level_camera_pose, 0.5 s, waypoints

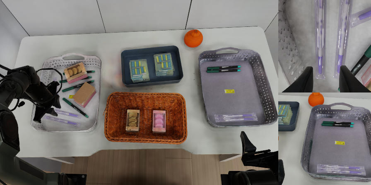R 300 583 123, -4 48 87, 100 -3 6, 100. L -369 773 269, 5 99 -14, 22 13 97, 27. Camera 864, -5 92 40, 100 6 0
R575646281496548587600497506100 L408693317505599486522513597027

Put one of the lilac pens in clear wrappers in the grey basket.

L403698315505598481522518596026
